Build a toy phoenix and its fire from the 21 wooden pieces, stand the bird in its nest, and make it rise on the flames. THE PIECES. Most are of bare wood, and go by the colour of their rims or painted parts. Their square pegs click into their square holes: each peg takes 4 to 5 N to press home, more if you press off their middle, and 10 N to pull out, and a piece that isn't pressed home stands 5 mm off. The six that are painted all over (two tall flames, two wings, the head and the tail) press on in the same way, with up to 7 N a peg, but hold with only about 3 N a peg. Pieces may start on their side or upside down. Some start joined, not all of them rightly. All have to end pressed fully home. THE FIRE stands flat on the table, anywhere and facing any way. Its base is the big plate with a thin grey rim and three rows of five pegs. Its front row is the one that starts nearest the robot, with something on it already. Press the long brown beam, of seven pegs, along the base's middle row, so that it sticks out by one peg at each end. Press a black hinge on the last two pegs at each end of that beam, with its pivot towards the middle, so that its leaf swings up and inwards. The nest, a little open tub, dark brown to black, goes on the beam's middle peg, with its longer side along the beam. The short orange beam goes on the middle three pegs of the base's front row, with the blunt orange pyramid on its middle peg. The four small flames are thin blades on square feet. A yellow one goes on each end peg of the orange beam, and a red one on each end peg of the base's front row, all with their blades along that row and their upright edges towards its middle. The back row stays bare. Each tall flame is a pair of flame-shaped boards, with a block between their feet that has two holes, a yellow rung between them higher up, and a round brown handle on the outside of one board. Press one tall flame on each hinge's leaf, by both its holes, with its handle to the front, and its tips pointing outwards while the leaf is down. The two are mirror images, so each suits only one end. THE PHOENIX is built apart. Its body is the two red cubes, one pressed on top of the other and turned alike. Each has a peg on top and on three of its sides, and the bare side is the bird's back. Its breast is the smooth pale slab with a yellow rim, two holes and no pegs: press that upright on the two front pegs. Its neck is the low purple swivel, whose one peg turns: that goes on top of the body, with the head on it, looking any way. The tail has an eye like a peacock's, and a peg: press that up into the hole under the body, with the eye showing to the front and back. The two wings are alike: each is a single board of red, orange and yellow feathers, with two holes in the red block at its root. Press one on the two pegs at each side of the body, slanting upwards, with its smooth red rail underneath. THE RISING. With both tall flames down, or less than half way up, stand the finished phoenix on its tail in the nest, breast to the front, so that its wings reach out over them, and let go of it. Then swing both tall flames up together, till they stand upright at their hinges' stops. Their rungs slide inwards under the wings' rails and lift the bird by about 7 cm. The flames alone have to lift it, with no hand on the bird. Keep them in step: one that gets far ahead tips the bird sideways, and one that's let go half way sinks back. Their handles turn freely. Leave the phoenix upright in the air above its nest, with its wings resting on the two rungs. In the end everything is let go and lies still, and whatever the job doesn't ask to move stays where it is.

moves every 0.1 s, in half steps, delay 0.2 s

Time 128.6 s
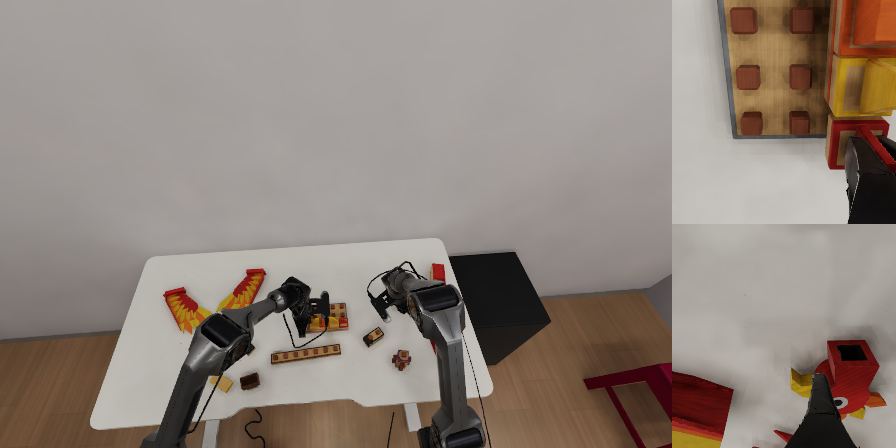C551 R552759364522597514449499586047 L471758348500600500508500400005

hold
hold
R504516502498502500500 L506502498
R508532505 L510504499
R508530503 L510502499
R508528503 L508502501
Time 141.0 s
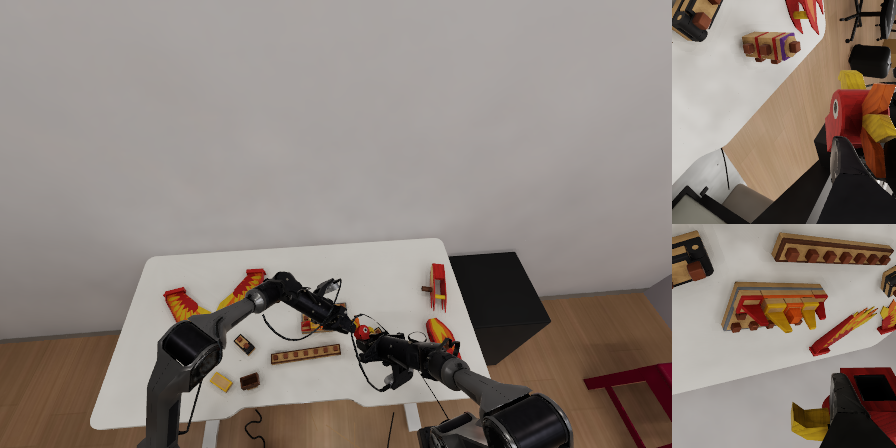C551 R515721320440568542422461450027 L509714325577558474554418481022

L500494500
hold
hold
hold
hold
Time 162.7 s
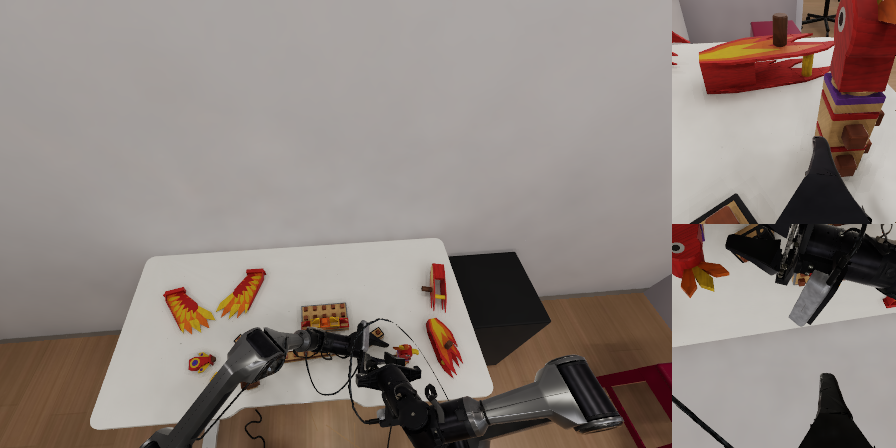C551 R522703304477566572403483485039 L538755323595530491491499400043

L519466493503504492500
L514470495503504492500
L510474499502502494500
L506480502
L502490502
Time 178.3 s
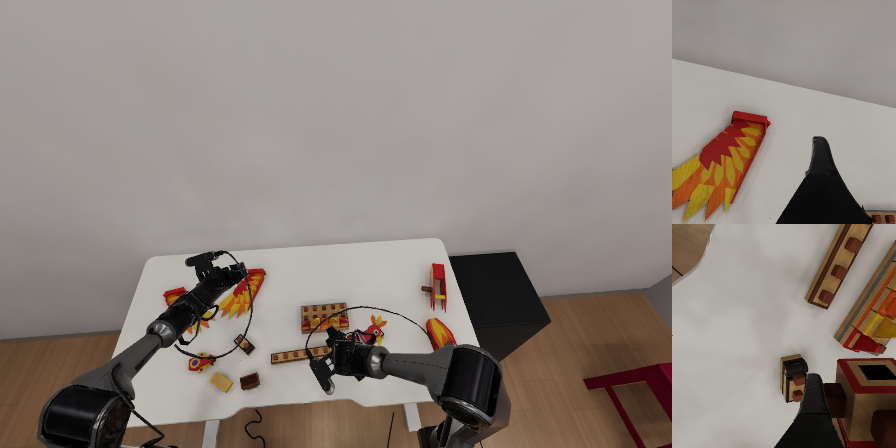C551 R501729316499594535448470580053 L423699365511559580593466512043

R446540494479526512490 L420520470485468509500
R442548493479528510490 L419520463483468509500
R446546494481526511490 L425520464483472509500
R446552492481526509490 L427520458481472507500
R446558492479526508490 L429522454481472507500
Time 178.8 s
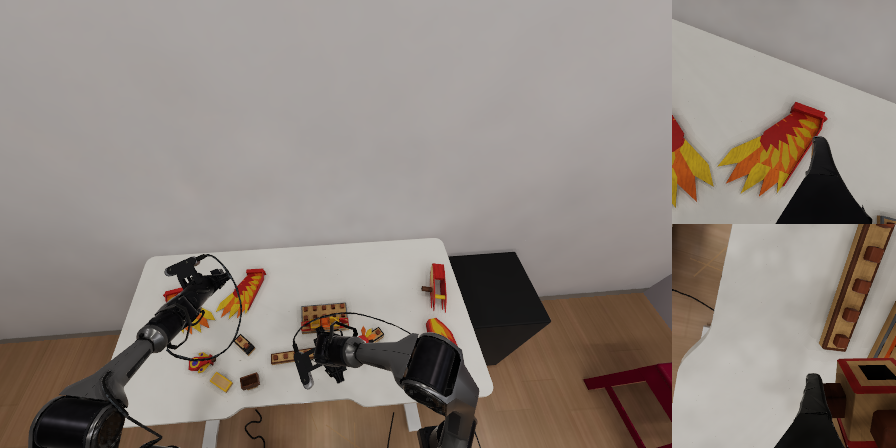C551 R491739314500598521464480591053 L407702359492566574590473534043

R444558494479526508490 L434522451479474506500
R449564490481526507490 L436524447478474504500
R451566488482524505490 L440522443478474504500
R451570488482524505490 L443524439478474502500
R459568489486520505490 L445524431474472502500
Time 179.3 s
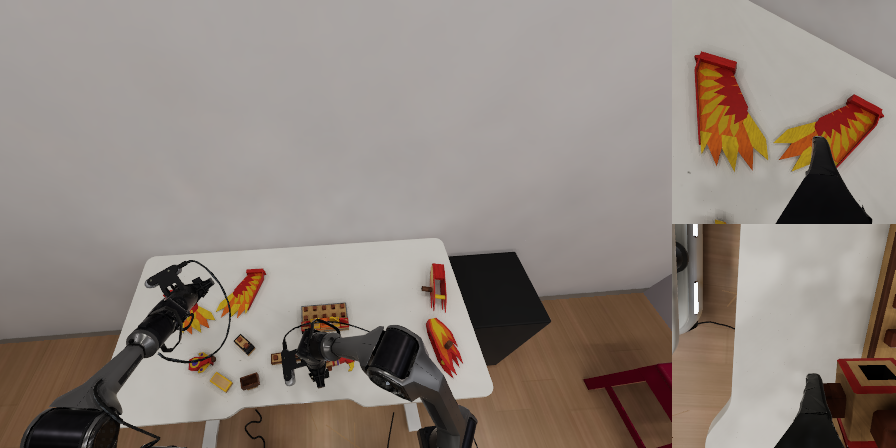C551 R482752313501600508480492598053 L395705350478574563583480552043

R469568489488516505490 L446526423472472500500
R476554494494512504490 L455522430474476500500
R482540497496508504490 L463522433476478498500
R488528501500504504490 L473520440478482498500
R490520503500502506490 L476518444480484498500
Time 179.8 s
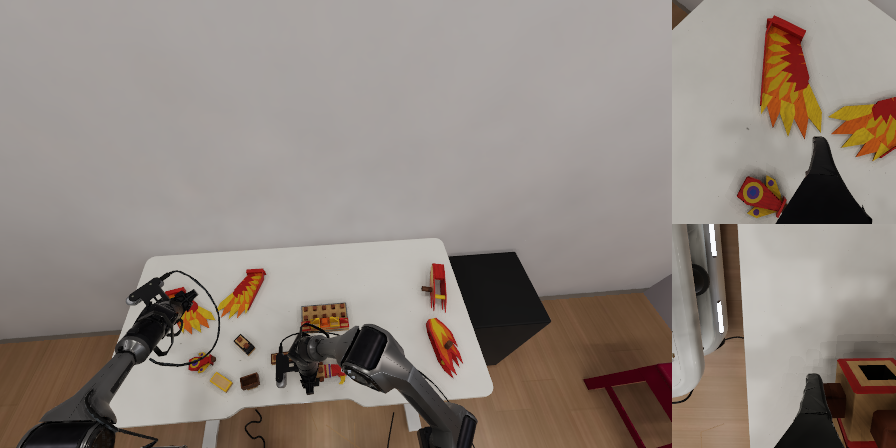C551 R477766310503600500489500599053 L386709337469583547573489568043

R490516503500502506490 L480516452482486499500
R490510503 L485512463486490499500
R492502503 L488510469488492499500
R490502503 L490508471488494499500
R492502503 L490508471488494499500
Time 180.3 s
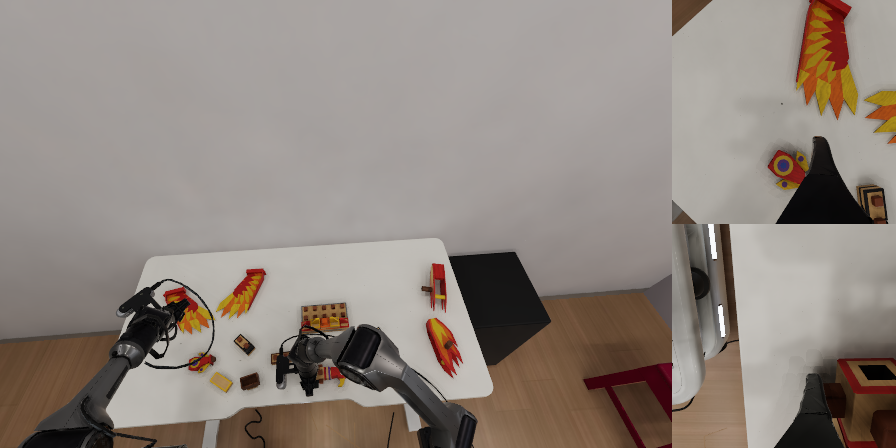C551 R477769310502600500490501600053 L383711329467587536567494574043

R492502503 L490508471488492499500
R492502503 L492508473490492499500
R492502503 L492508473490494499500
R492502503 L492508477492494499500
R492502503 L493508483494496500500
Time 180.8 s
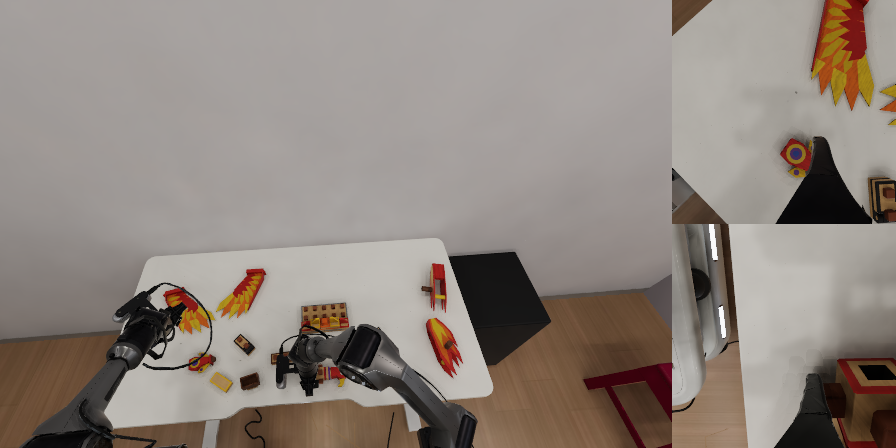C551 R477769310502600499491501600053 L382711325467589531564497577043

R492502503 L495506488494498500500
R492502503 L497504490
R494502504 L497504492
R494502504 L496504494
R494502502 L496502496
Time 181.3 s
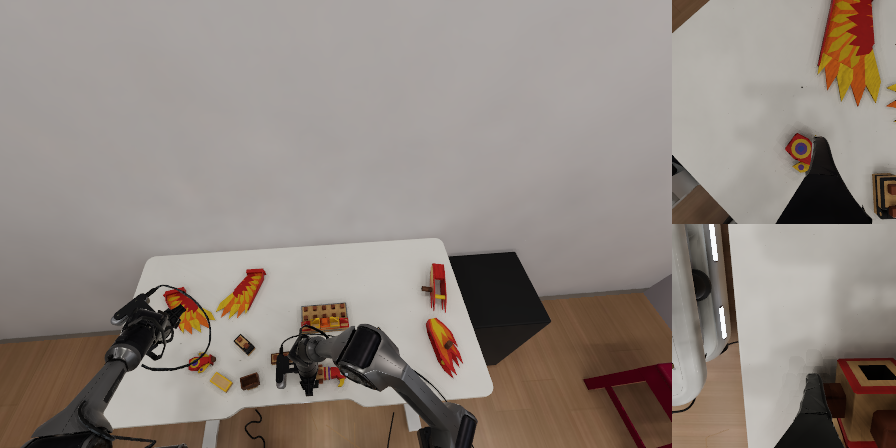C551 R477769310502600499491501600053 L382712324468590529563497578043

R494502502 L498502496
R494502502
R494502502
R494502502
R496502502
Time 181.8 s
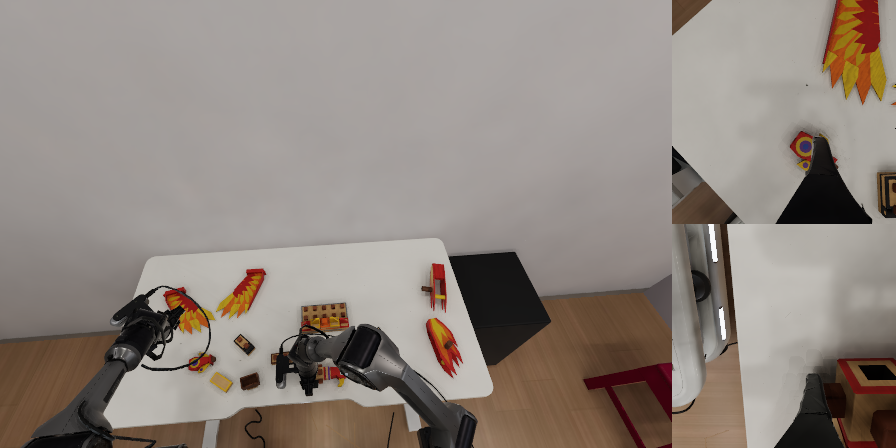C551 R477769310501600499491501600053 L382712323467590528563499578043

R498502502502500502516
R502500502500500500516
R504500502500498500513
R512496501
R512470499
R512448497
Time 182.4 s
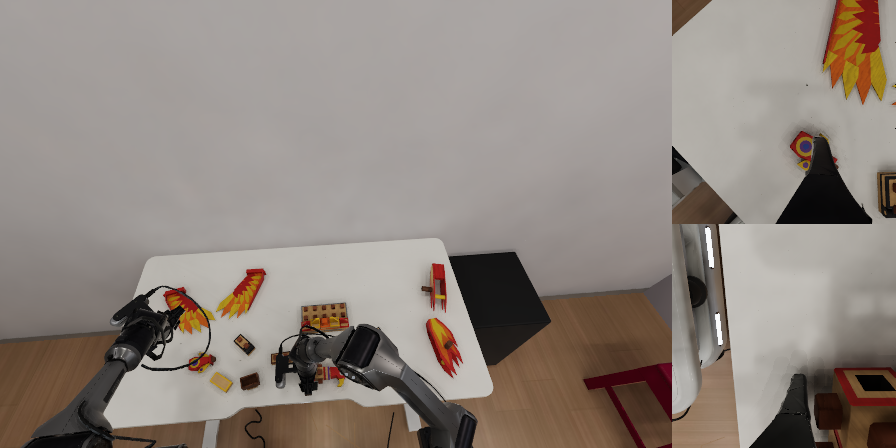C551 R475770311499600500490500599068 L382712323467590528563499578043

R512422499498510498500
R512408499498518500500
R514422501498534500500
R518442503496544498500
R520462506494552496500
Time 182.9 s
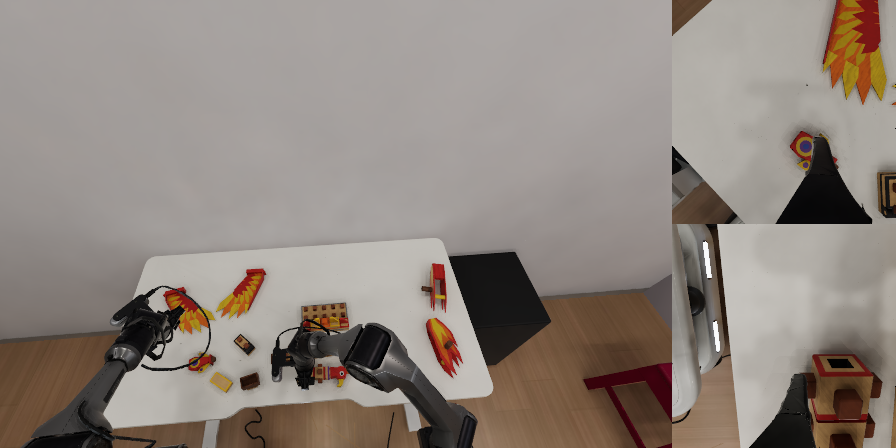C551 R473758314494600503496497600068 L382712323467590528563499578043

R519468508494552496500
R513470509494552498500
R509468513496552498500
R507468515496552498500
R509470515496552498500
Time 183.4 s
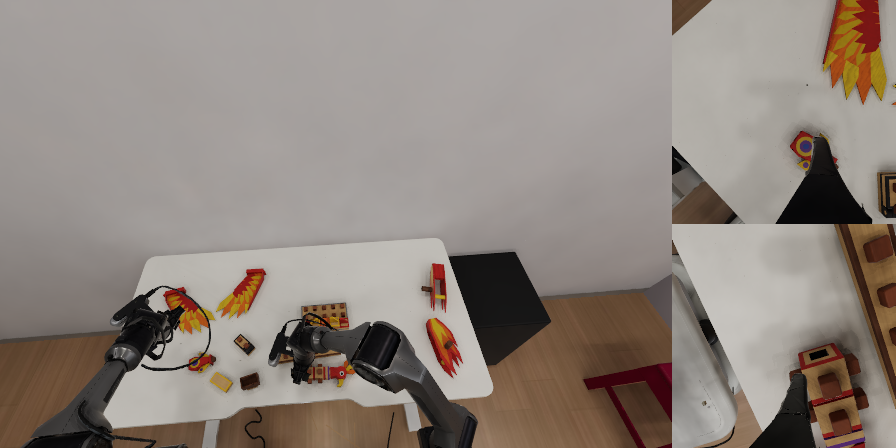C551 R473754316494600503531499595068 L382712323467590528563499578043

R509472513496552498500
R511472513496552498500
R509474515494552498500
R511474515494552498500
R511476515494552496500
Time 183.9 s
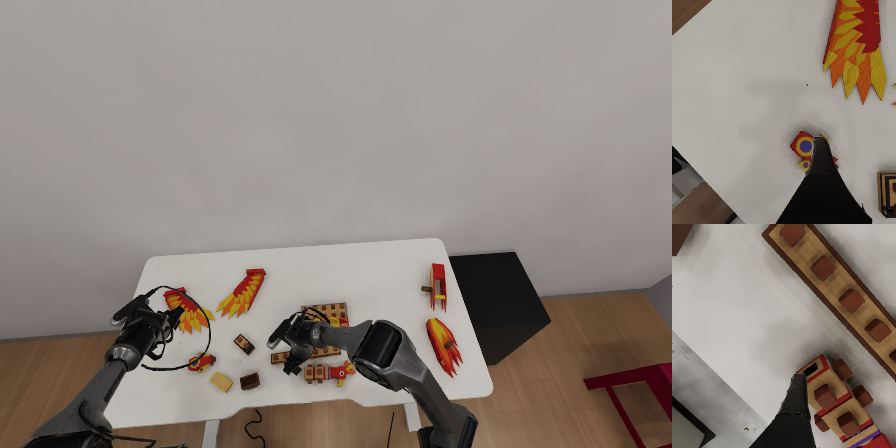C551 R472751319493600503562502578068 L382712323467590528563499578043

R511482513494552496500
R511484511494552496500
R513490511493552493500
R515494511493552493500
R517498511493552491500
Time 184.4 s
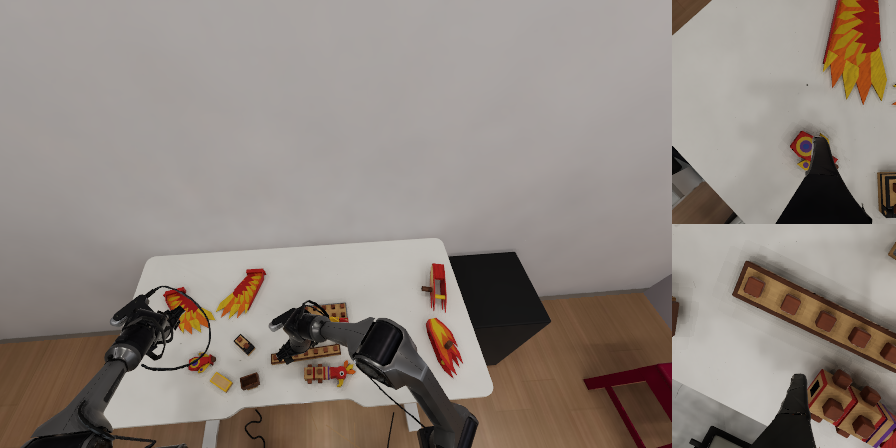C551 R470748323492600503586505552068 L382712323467590528563499578043

R517508509493552489500
R517516509491550489500
R518512505493536489500
R518512501495520490500
R518510497497508492500
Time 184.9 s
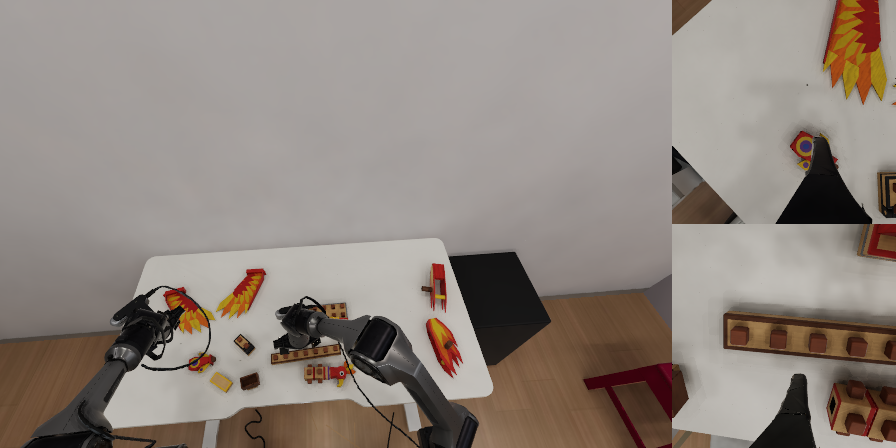C551 R470751326495600502598505520068 L382712323467590528563499578043

R516510495497504492500
R516510495497502492500
R516512495497502492500
R514512497498502494500
R514508499498502494500
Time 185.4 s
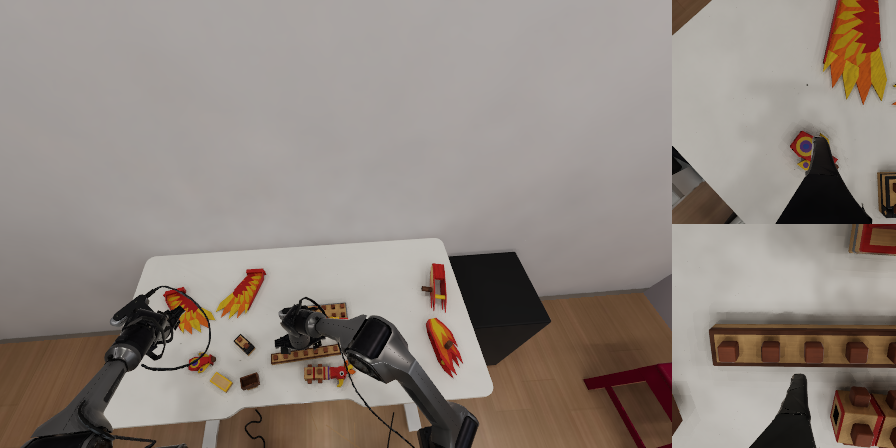C551 R471755326497600500599503517068 L382712323467590528563499578043

R512502499
R514496499498502494500
R512494499
R512492499
R512492499
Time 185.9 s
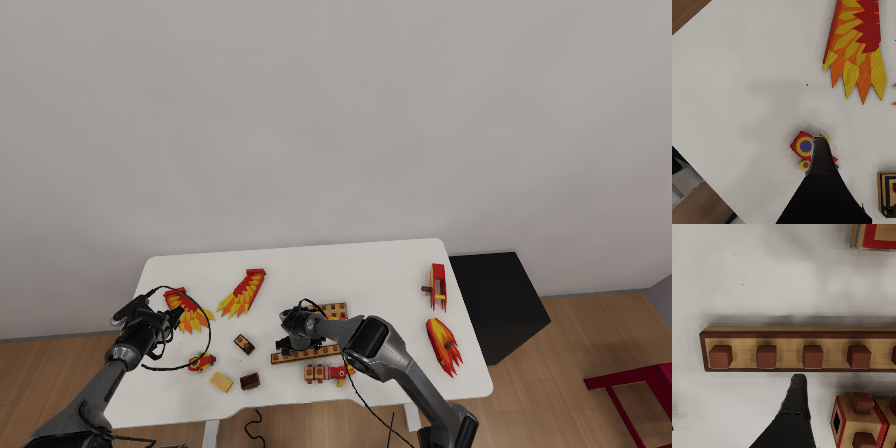C551 R471757326498600500599502517068 L382712323467590528563499578043

R510492499
R508494499
R506494498
R502494500
R500494502
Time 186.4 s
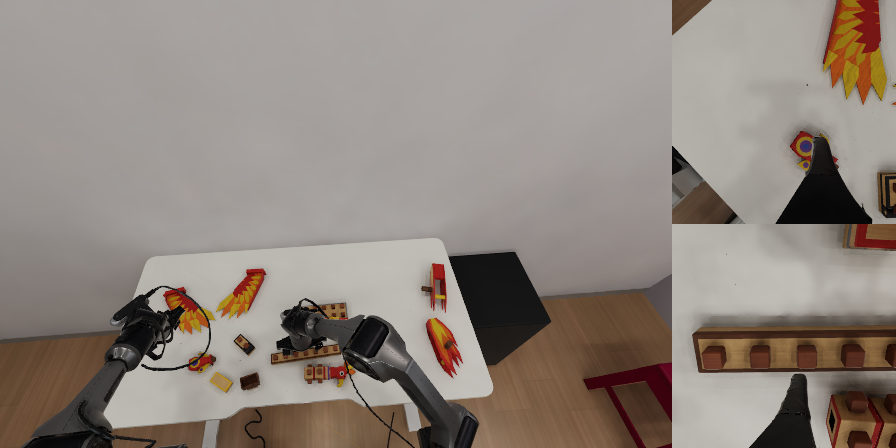C551 R472757326500600499599500516068 L382712323467590528563499578043

hold
hold
hold
hold
R500516500500500500460
R500530502500500500460
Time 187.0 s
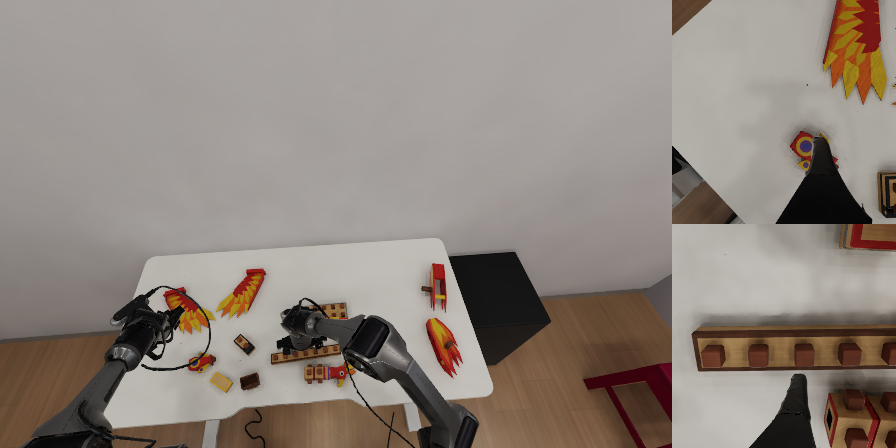C551 R473756326500600499599500516068 L382712323467590528563499578043

R498534502500500502474
R498538500500500500494
R498536500
R498532500
R498530500
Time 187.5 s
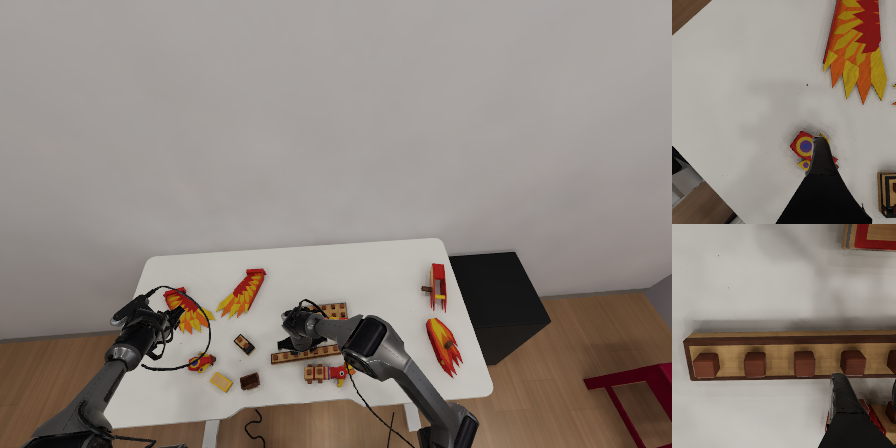C551 R473760326500600499599500516028 L382712323467590528563499578043

R496522500
R496522500
R496524500
R498526500
R498520500
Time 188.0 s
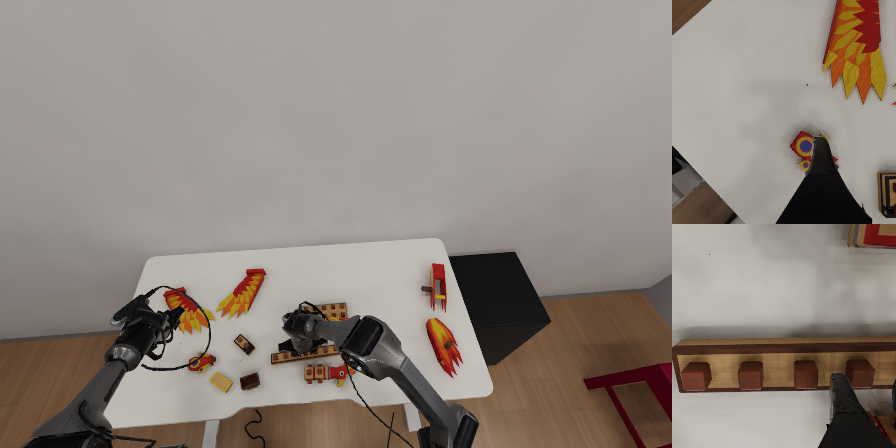C551 R473764326501600499599500516028 L382712323467590528563499578043

R498514500
R498512500
R498512500
R498510500
R498508500
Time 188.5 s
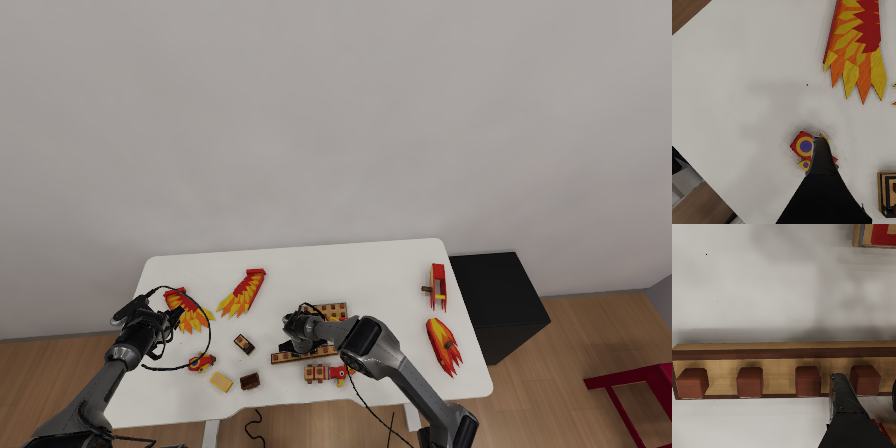C551 R473765326500600499599500516028 L382712323467590528563499578043

R500506500
hold
hold
hold
hold
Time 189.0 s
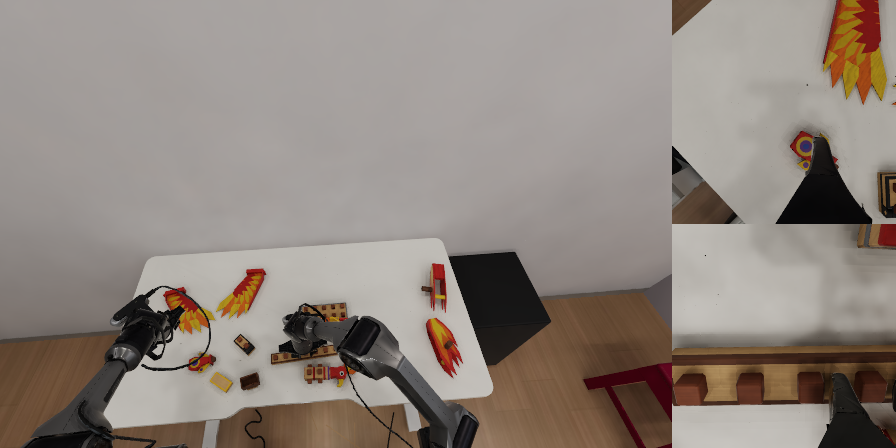C551 R473766326500600499599500516028 L382712323467590528563499578043

R500500500500500500472
R500500500500500500472
R500500498500500500487
R500500500500500500488
R500500500500500500488
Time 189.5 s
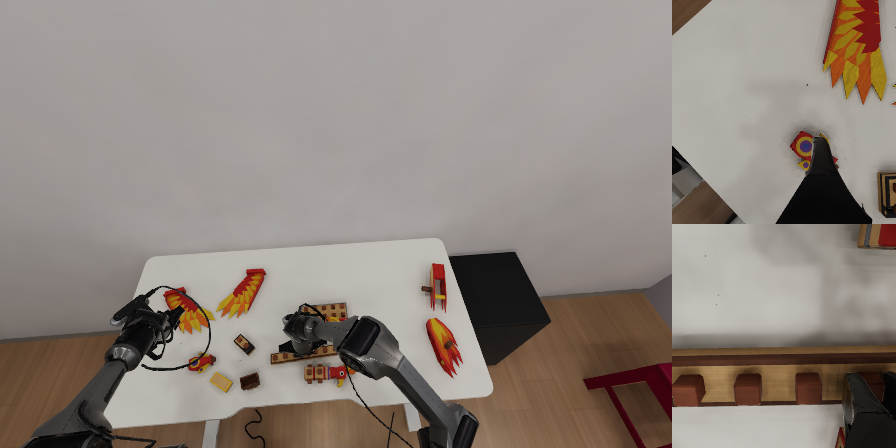C551 R473766326500600499599500516013 L382712323467590528563499578043

R500500500500500500488
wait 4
R502476500 L522506506500508496529
R504452500 L543512511501514492529
R504428506504500502490 L565520513499522486516
R503410512507500507490 L581526513499526482500
R505414512507500507490 L577526510501526482500
R510418523507502507490 L576524508501526482500
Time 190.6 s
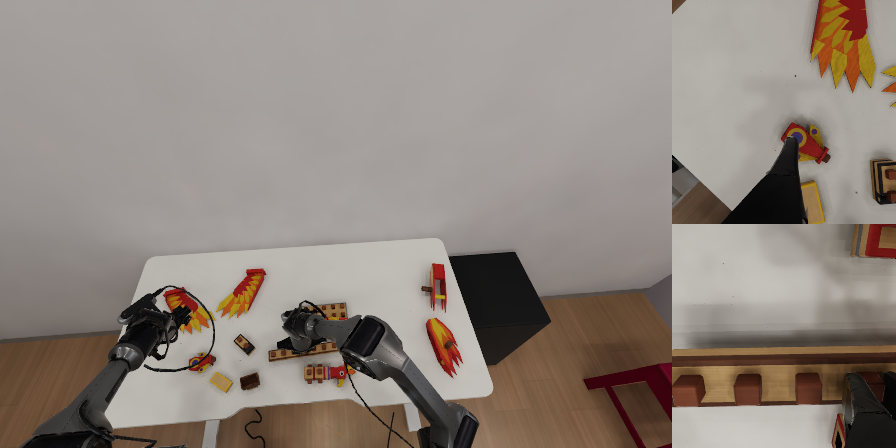C551 R471758327497600502599503516013 L389714324474592530569496572072

R514422531507502507490 L576524506503526482500
R517420537507502509490 L578522506504526480500
R514438529506500506490 L560518505503520484500
R517444537504500504490 L562516503503520484500
R518446548504502504490 L566516501505520484500
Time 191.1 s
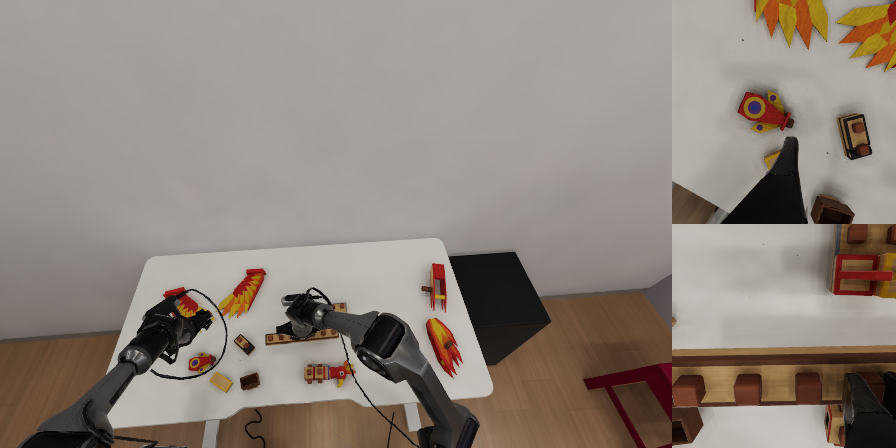C551 R472742334490599509599509513013 L403719325490594533579487560072

R519438560506502504490 L576518500505524482500
R514444549506502506490 L560514501505518486500
R520464554502502502490 L562512501505520486500
R525484562 L568512499507520485500
R530494571496502498490 L579514496507524483500
